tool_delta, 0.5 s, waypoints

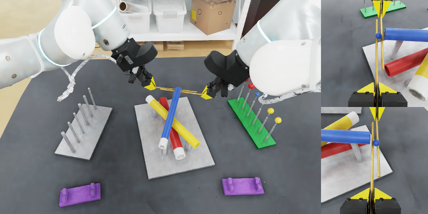R 140 517 500, -50 86 9, 19 1 98, 3. L -37 517 543, 50 86 -10, -18 -1 -98, 4. Camera 592, -1 75 66, 100 1 0

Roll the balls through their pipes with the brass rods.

R508506486500500500497 L511492483500500500496
